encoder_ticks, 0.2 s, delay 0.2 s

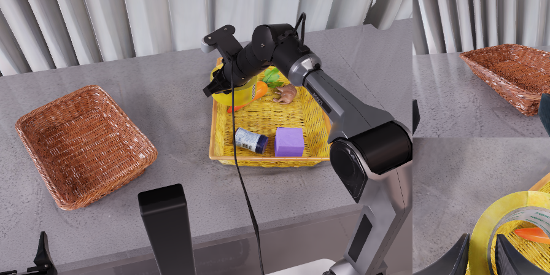R joints 11 101 -96 13 57 -23, 440 -170 164, 51 30 -81, 49 -87 -2, 22. L joints -3 0 1 4 7 -4, 186 279 118, 100 -6 -2, -6 -100 -5, 101. Camera -160 1 698, 64 -14 -75, -25 -97 -3
2174,3193,961,2201,2697,1781,22,2012,2048,2057,2091,2129,1999,101

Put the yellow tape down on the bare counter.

2241,3227,895,2229,2723,1737,0,2012,2048,2057,2091,2129,1999,101
